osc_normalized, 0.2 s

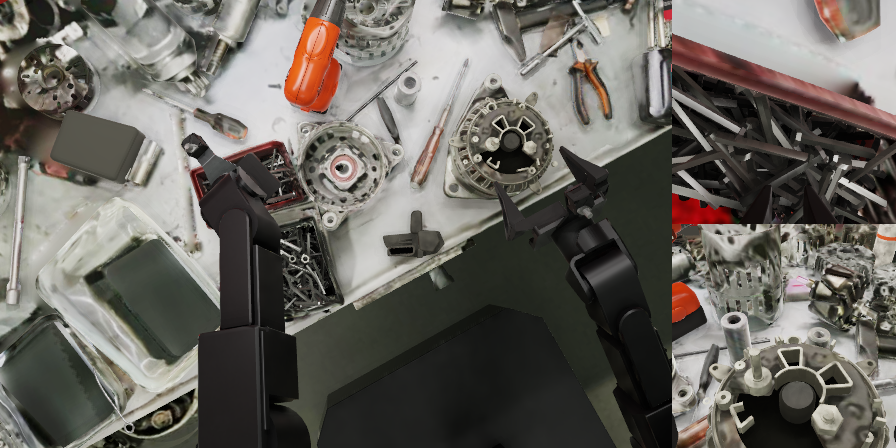R 448 -227 187, 95 -1 -32, -1 -100 0, 99. L 637 123 63, 20 -16 -97, 22 -95 20, 14. Camera 455 74 1212, 6 -3 -100, -48 -88 0

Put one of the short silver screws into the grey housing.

[0.000, 0.000, 0.000, 0.000, 0.000, 0.000, -0.98, -0.133, -0.015, 0.113, 0.033, 0.052, -0.140, 0.42]
